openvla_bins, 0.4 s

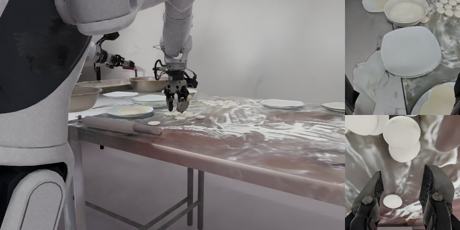R 15 -20 1181, 1 98 20, 80 11 -59, 47. L -206 -220 1368, 68 15 72, 70 18 -69, 120. Camera 257, 0 -98 -20

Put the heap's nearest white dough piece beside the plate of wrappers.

135 126 134 128 128 128 103 128 128 128 128 128 128 255
